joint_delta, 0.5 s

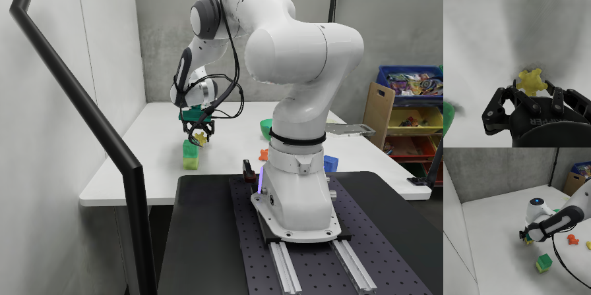R joints 25 64 -7 -81 3 152 34, 693 226 32, 14 -3 -99, 23 97 0, 76. Camera -608 197 555, 92 -5 -40, -5 -100 0

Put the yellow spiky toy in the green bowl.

R503492496492500498500461
